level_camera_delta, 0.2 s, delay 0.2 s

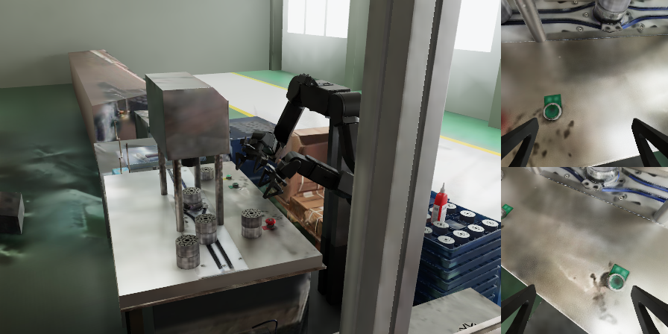R -20 689 1857, -39 71 -59, -77 9 63, 99. L 51 694 1630, -70 71 -6, -18 -9 98, 99. Camera 780, 0 34 94, 100 0 0

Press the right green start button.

R502502500501499499500 L500500500500500500501
